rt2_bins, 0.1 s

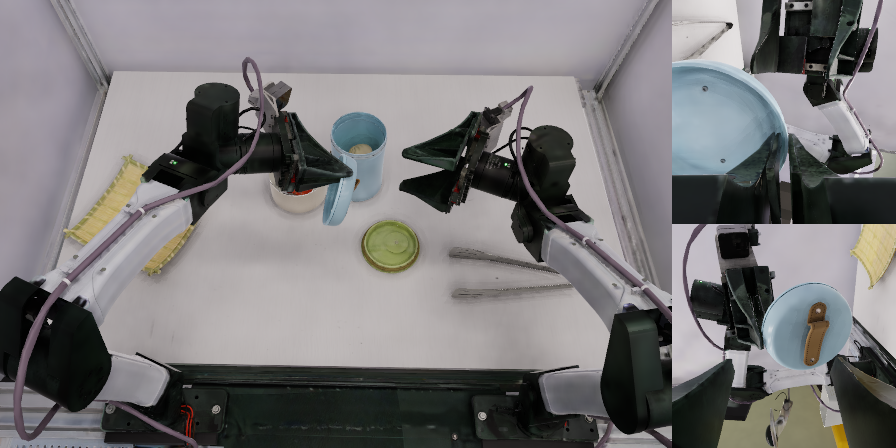R 301 -84 290, 40 92 -5, -4 -4 -100, 71. L 286 20 311, 31 -92 -25, 1 -26 97, 4. Camera -175 13 945, 50 2 -87, 2 -100 0

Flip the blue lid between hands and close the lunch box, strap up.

0 128 130 128 128 128 128 47 129 128 130 126 129 129 255
